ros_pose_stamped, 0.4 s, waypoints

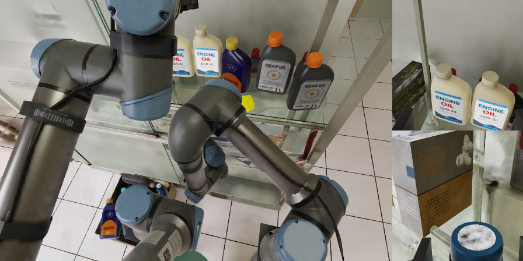R 481 243 205, 71 65 -28, 68 -74 1, 67. L 356 163 821, 82 29 -50, 34 -94 0, 77. Camera -131 -64 1102, 51 22 -83, 25 -96 -10
right_pose: {position: {x: 0.4814, y: 0.2432, z: 0.2046}, orientation: {x: -0.744, y: -0.293, z: -0.561, w: 0.216}}
right_gripper: {position: 0.0675}
left_pose: {position: {x: 0.3560, y: 0.1632, z: 0.8215}, orientation: {x: -0.853, y: -0.148, z: -0.493, w: 0.084}}
left_gripper: {position: 0.0765}

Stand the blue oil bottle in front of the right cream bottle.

right_pose: {position: {x: 0.4874, y: 0.2482, z: 0.2031}, orientation: {x: -0.751, y: -0.288, z: -0.554, w: 0.212}}
right_gripper: {position: 0.0244}
left_pose: {position: {x: 0.3560, y: 0.1632, z: 0.8214}, orientation: {x: -0.853, y: -0.149, z: -0.493, w: 0.084}}
left_gripper: {position: 0.0764}
